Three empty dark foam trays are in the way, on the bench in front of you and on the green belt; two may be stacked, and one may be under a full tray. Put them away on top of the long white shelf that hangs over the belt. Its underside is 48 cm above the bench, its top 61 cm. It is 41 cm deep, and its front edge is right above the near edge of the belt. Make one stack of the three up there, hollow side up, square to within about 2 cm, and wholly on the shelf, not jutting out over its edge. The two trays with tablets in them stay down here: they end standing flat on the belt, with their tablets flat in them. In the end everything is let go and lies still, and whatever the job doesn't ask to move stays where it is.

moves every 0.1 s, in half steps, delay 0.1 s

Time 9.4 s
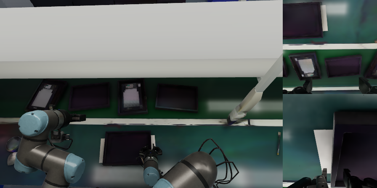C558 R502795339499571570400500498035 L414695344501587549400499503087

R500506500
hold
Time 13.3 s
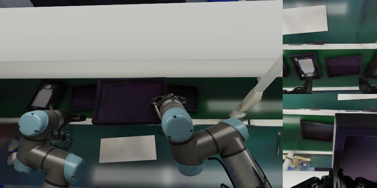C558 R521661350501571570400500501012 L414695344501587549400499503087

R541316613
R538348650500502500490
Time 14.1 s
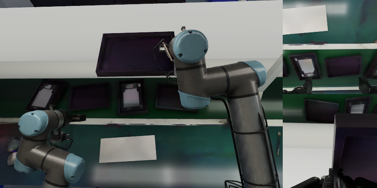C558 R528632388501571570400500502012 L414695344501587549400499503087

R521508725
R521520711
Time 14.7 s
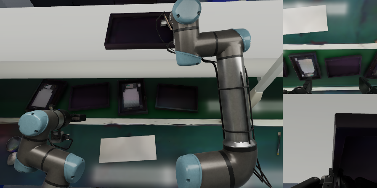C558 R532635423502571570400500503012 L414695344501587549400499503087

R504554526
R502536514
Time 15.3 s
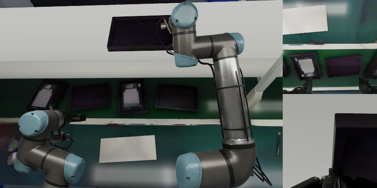C558 R532643428502571570400500503012 L414695344501587549400499503087

R500496498
R500496498
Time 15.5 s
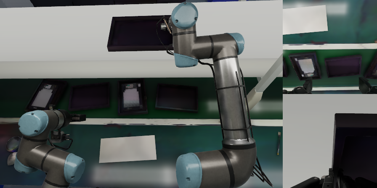C558 R532643428502571570400500503012 L414695344501587549400499503087

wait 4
R500500500500500502523 L483522523502498500460
R500502500500500500523 L465546548504498499460
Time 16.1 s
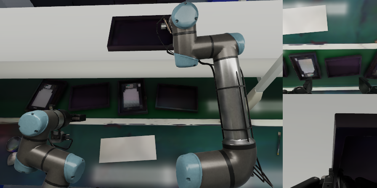C558 R532643428502571570400500503012 L414695344501587549400499503087

R500474488500500500523 L437580582508496499460
R503446477500500500523 L417606611510496501490
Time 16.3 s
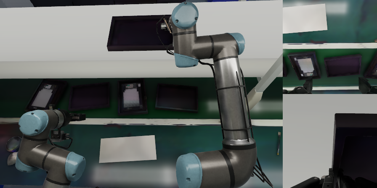C558 R532643428502571570400500503015 L412697346501587550400500503079

R531440439500500500515 L402624630512494500464
R559444406 L391636639512494500480
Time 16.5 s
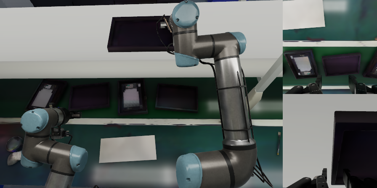C558 R532640426502571571400500503034 L408703353501586552400500502051

R591464373 L386642644514492500487
R611476348 L384646646514492500487
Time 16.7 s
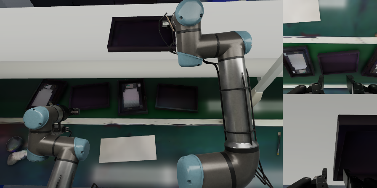C558 R535636422502571571400500503034 L402711361500584554400500500041

R625490334 L382648647514492500500
R632498327 L382648647514492500500
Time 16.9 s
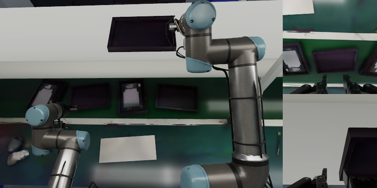C558 R541634413502571571400500503034 L395719370499583556400500499034

R636502322 L382648647514494500500
R636504322 L382648649514494500500
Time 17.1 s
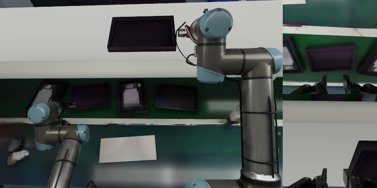C558 R550633403502571571400500503034 L388728379498581559400500497034

R634506325 L384648648514494500500
R632506325 L385646650514492502500
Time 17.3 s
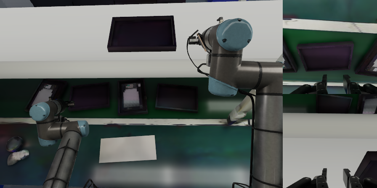C558 R558633392502571571400500503034 L381737388498579561400500496034

R615506348 L384646648514492502500
R598506370 L384646648514492502500
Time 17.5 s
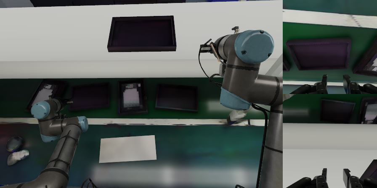C558 R566633382502571571400500503034 L375745397496577563400500494034

R566506411 L384646648514492502500
R540506446 L386644646514494500500
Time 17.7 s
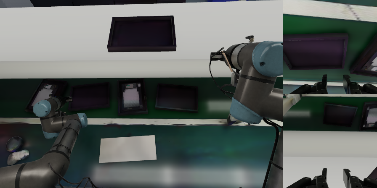C558 R572633373502571571400500503034 L368754407495575565400500493034

R522506470 L400626628512494500500
R510504486 L415610610510496501500
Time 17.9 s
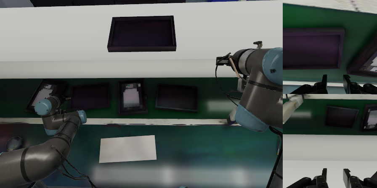C558 R575633369502571571400500503034 L361762415494574568400500491034

R505504495 L440578576506496501500
R504504499 L461550548
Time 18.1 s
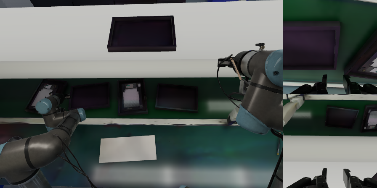C558 R576633368502571571400500503034 L356769422493572569400500490034

L477528526
L488514512
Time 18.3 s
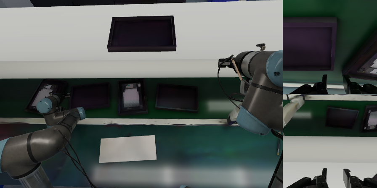C558 R576634368502571571400500503034 L353773426493571570401500490034

L493506505
L496504503
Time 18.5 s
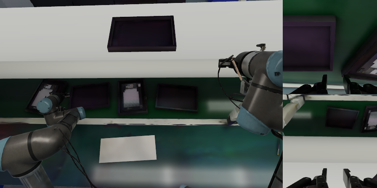C558 R577634368502571571400500503034 L352774427492571570401500489034

hold
hold
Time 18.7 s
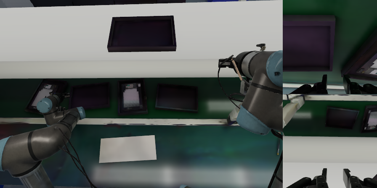C558 R577634368502571570400500503034 L352774427492571570401500489034

hold
hold
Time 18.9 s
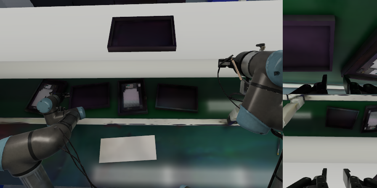C558 R576634368502571570400500503034 L352774427492571570401500489034

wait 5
L501526510
L503554522
L503584532
L504604542
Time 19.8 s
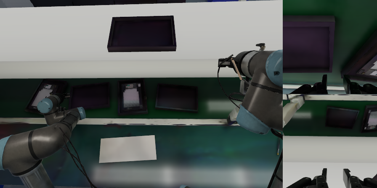C558 R576634368502571571400500503034 L352776428492571570401500489034

L504606542
L502600538
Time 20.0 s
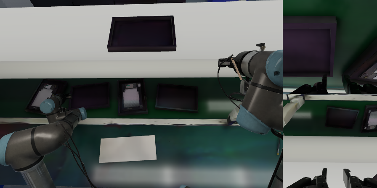C558 R576634368502571571400500503034 L352782430492571570401500489034

L501590534
L500582528
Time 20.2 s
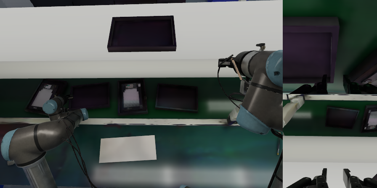C558 R576634368502571571400500503034 L352788432492571570401500489034

L499560520
L500540514
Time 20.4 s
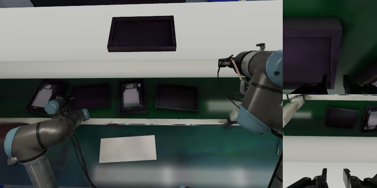C558 R576634368502571571400500503034 L352793434492571570401500489034

L501522508
L501512506
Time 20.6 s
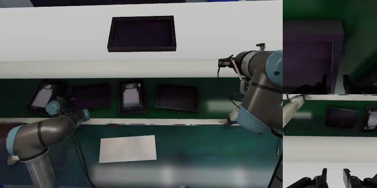C558 R576634368502571571400500503034 L352796435492571570401500489034

L501506504
hold
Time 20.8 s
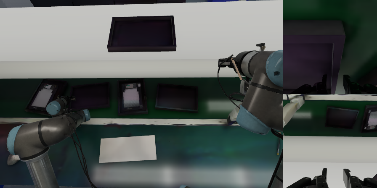C558 R576634368502571571400500503034 L352797435492571570401500489034

hold
L500496500
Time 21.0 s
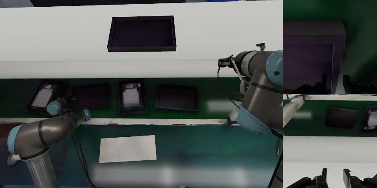C558 R576634368502571571400500503034 L352798436492571570401500489034

L500496498
L500496498
L500496498
L500496498
hold
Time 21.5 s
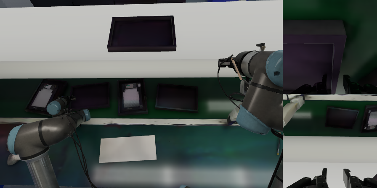C558 R576634368502571571400500503034 L352797436492571570401500489034

hold
hold
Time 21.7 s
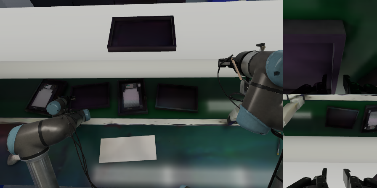C558 R576634368502571571400500503034 L352797436492571570401500489034

hold
hold
L500502500502502500466
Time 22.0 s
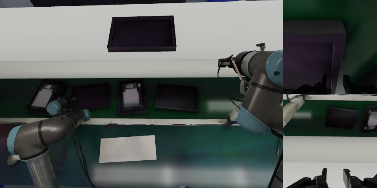C558 R576634368502571571400500503034 L352797436492571570401500489034

L500502500502502500466
L500502500502500500466
